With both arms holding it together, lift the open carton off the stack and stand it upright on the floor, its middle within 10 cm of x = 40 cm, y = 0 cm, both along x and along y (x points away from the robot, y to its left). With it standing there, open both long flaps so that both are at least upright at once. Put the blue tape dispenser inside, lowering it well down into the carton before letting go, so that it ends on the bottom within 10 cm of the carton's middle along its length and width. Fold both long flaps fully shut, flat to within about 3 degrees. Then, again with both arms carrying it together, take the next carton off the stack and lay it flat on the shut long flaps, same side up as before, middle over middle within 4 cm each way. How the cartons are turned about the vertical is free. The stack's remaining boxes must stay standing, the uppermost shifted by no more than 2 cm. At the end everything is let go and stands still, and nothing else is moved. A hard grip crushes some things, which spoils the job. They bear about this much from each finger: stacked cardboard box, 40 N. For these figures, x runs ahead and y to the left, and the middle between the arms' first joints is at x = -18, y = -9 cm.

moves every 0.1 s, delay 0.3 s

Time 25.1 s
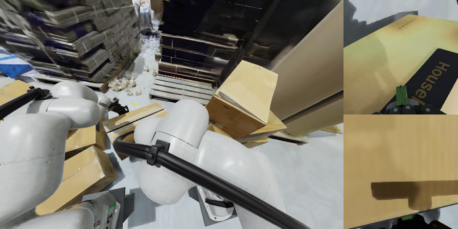C556 R474714330490593534577486562000e507561266 L417711382566575509562439549000e411582295

R491526514505500500500 L513533494499501498500
R491523514504500501500 L513528494
R490510514504501502500 L513516494
R491506513504501502500 L513513493499501498500
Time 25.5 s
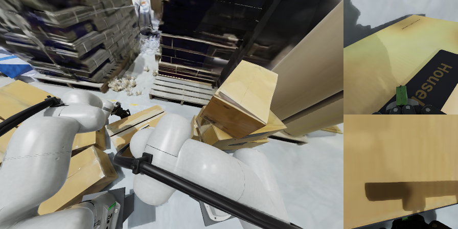C556 R474728329494593537576481561000e502573264 L417725382565576511563440549000e411592295

R491505513504500502500 L513512493
R492508512503500501500 L514515492499501498500
R492506513503500502500 L514513493498502497500
R500500500500500500500 L500500500500500500500
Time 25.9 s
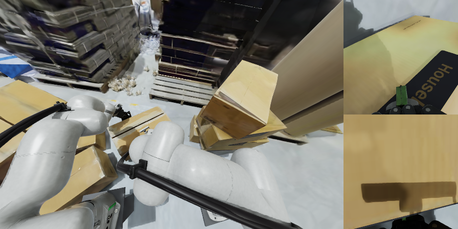C556 R474734330495592538577479561000e500581262 L417730383564576512563440549000e410598295

R500500500 L500500500
R504498494 L505501495
R507499501 L505504498
R508502503 L504502498
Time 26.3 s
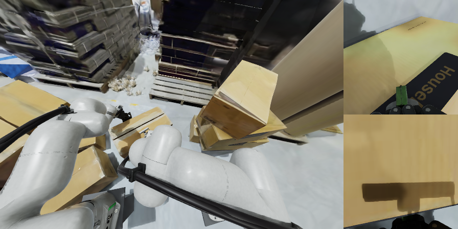C556 R473737328495592538575479562000e499584261 L417734382563577512563440549001e410602295

R506502502 L504501499
R504501501 L503501499
L503501499
L503501499
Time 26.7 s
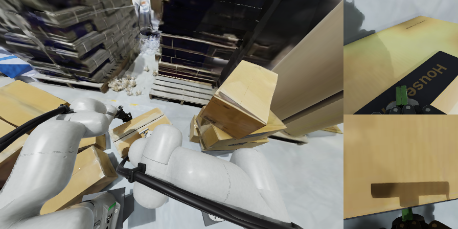C556 R474736328495593538575479562000e499583261 L418734382564576511563440549001e410602295

hold
hold
hold
R503499499501501500500 L499501501
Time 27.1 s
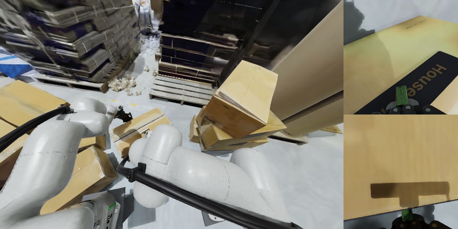C556 R475736328495592538576479562000e499583261 L419734382564576511563440549001e410602295

R506499499501502501500 L498500503500501499500
R512490501502502501500 L494495504498499498500
R516481503503502501500 L489489504496497497500
R519468509502503501500 L483479500494492496500
R519462512500504501500 L481472495493488496500
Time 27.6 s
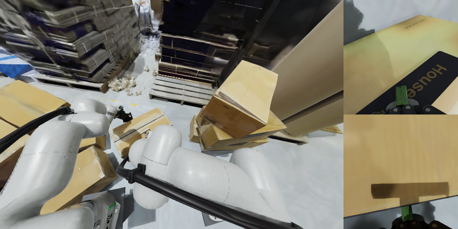C556 R476736328495592539577478560000e499582261 L419735382565575510563440549001e410602295

R517466520498507502500 L480470487493486496500
R515473524496510503500 L482471483493485496500
R511485528495514505500 L481479479493485497500
R509490528495517506500 L480484477493485497500
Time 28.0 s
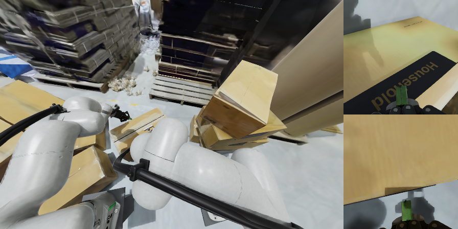C556 R483723332496591541581479555000e502572263 L413727380568572511552441562001e406598294

R508493529495517506500 L481490475493485497500
R508493529495517505500 L480493473493486497500
R507491529495517505500 L480494472493486497500
R508491529495517505500 L479493473493486497500
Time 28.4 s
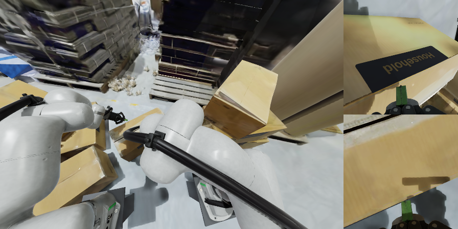C556 R489716344497593537592488536000e509563274 L407720371569570517534447578001e402584293

R508491529495518506500 L479493474494486497500
R509492530495518506500 L480494473494486497500
R508492530494517506500 L480493473493486497500
R507492530494517506500 L479493473493486498500
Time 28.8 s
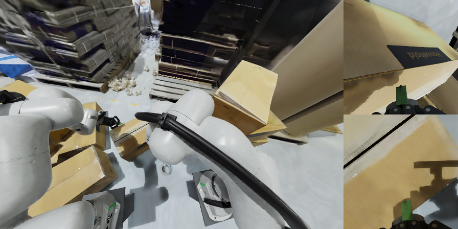C556 R493713356499595531599498511000e515560282 L400719359569568523514456588001e398577290

R507491530495517506500 L479493474493486498500
R507491530495517505500 L480494473493486497500
R508491529495517505500 L480494472493486497500
R508491530495518505500 L479493473494486497500
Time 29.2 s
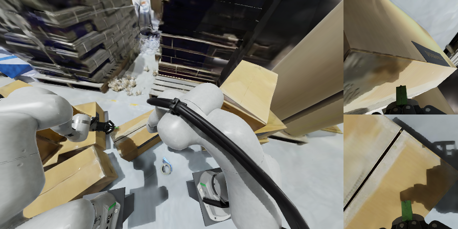C556 R497709368498597525599507484000e521559289 L392717347568568529494465594001e394571286

R509492531495518506500 L479493472494486497500
R508493531495517506500 L480493473493486497500
R508492531495517506500 L484496474493487497500
R509492531495517505500 L488499475494488498500
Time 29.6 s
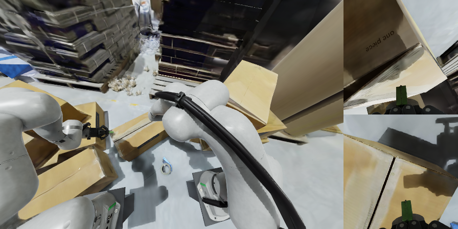C556 R501705381495598519590512458000e525559293 L385716335565568535474477594001e390566283

R507493528495515504500 L496506475495489498500
R505494526496514504500 L500511475495489498500
R504497517497509503500 L505513479496490499500
R502498509499505502500 L505513484496492500500
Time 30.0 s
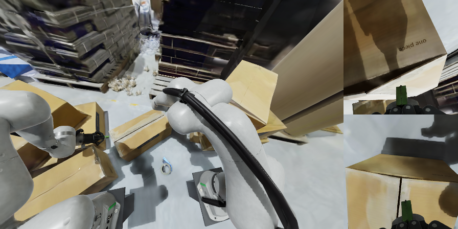C556 R504701393491599514575516436000e528561298 L381716324562568539457488590001e387563280

R501499504499503501500 L504511488497494500500
R499499503 L499505494499497500500
R500500502 L498504495499497500500
L499504495499496500500
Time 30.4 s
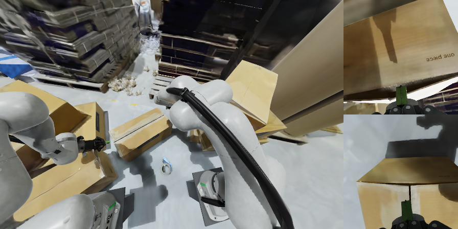C556 R506700399489599512566517427000e530563301 L384721315559569541447495584001e385564279

L501506494499496500500
L499505495499497501500
L497503496
L497501497500498501500
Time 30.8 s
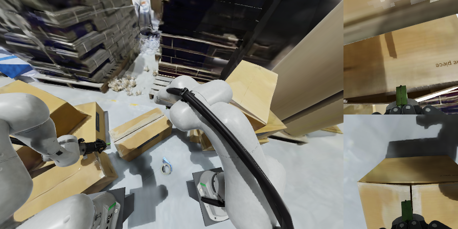C556 R506700399489599512565517426000e530563301 L386723312559569542443498582001e385565279

L498502497500497500500
L498503496499497500500
L498503497
L497501500
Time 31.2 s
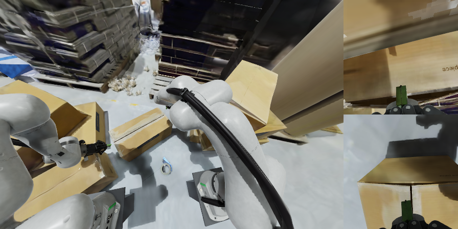C556 R506700399489599512565516426000e530563301 L387725310558570543442499581001e384566279

L496500501
L495500501
L495500501
L495500501
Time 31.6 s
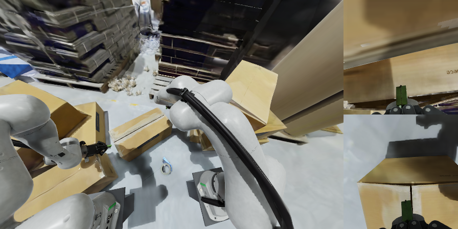C556 R506700400489599512565516426000e530563301 L387726309558569543441500580001e384567279

L495500501
L497499500
hold
hold
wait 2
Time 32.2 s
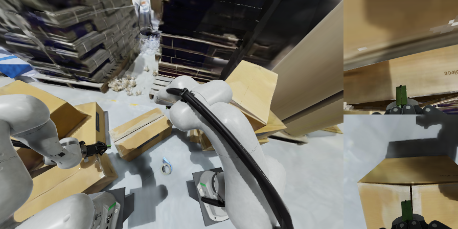C556 R506700400489599512565516426000e530564301 L386726309557570543440500580001e383567279

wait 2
R499499499500498500500 L502500501500500500540
R498499499501496499500 L504500503500500500540
R496497497501492499500 L506501504500500500537
R494495495502488499500 L507501505500500500528
R493494493502485498500 L507501505500500500519
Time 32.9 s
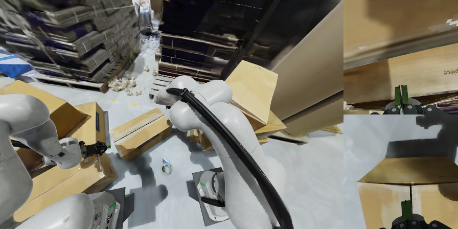C556 R506700399489599512568516428000e530563301 L387726309557570543440499580013e384567279

R493494493502483498500 L507501505500500500510
R492494493502482498500 L506500505
R493494493502482498500 L507500505
R493494492502482498500 L507500505
